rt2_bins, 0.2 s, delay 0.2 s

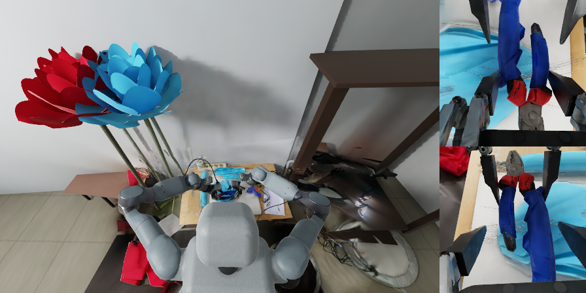R 480 -9 115, -9 64 -76, 99 14 0, 83. L 475 33 109, 8 -61 -79, -99 -14 0, 56. Camera -125 0 1259, 68 4 -73, 3 -100 -3

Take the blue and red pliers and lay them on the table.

0 129 117 140 128 128 128 43 125 150 128 128 128 137 218
